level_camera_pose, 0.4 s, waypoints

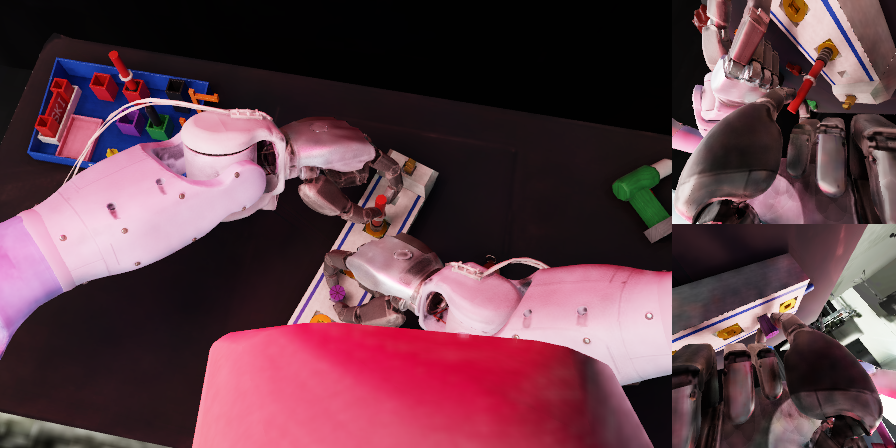R 1 725 160, -49 86 -9, 19 1 -98, 17, tips -49 -75 197, -46 -101 197, -28 -75 101, -8 -76 93, 11 -84 84. L 59 659 260, 54 76 -35, 55 0 83, 10, tips -43 86 191, -43 105 191, -28 79 96, -7 80 91, 13 87 82. Camera 790, 0 94 34, 100 0 0
R500681290451586491519501402017t500500500i500500500m500500500r500500500l500500500 L515665315554576465555500583010t500500500i500500500m500500500r500500500l500500500

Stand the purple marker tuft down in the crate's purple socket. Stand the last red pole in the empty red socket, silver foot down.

R504681287452587487527501404000 L515665314557576470547500588000
